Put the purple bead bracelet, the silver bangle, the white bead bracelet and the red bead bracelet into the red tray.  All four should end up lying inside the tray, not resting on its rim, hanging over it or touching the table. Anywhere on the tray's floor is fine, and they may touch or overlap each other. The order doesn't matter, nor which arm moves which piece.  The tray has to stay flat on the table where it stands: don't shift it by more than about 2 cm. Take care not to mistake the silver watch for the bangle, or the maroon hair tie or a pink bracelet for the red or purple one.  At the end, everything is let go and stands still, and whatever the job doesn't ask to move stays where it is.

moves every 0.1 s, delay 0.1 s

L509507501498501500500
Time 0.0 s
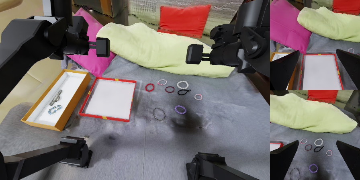C552 R563570348506564577600498494087 L458569354513564575598501483086

L517514503496501501500
L534529505492503502500
L545538507489504502500
L552545507485505503500
L553545508483505504500
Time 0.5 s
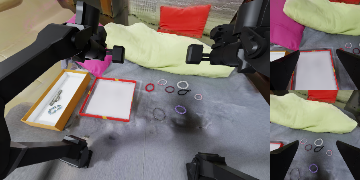C552 R563570348506564577600498494086 L470579356514572568598502478086

L553545507482506505500
L553545507481507505500
L552545507480507506500
L553546507481507506500
L552547507482506506500
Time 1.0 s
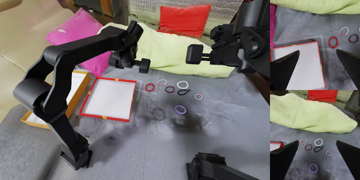C552 R563570348506564577600498494086 L495601360513591540595501467086

L551547507484506506500
L545544507487505506500
L539542506489504505500
L526531504493503503500
L516520502496502502500
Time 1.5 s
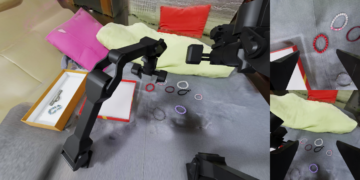C552 R563570348506564577600498494086 L520625364505599512591500458086

L506508501
L502502501
hold
hold
hold
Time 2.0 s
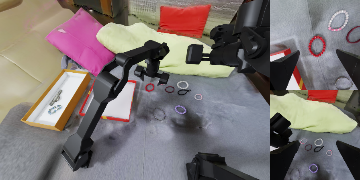C552 R563570348506564577600498494086 L523629364504599509590500456086

hold
L501506501
L501513501
L501519501499499500495
L500522501499499500495
L500518501500500499491
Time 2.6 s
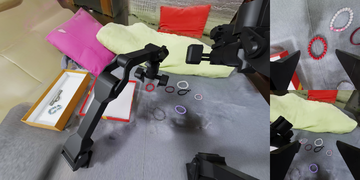C552 R563570348506564577600498494086 L523633365504599509590500457082

L500515500500500499493
L500510500500500500491
L501506500500500500491
L500504500500500500491
L500502499500500500491
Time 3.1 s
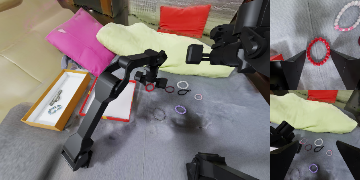C552 R563570348506564577600498494086 L523640365505599509590500457058

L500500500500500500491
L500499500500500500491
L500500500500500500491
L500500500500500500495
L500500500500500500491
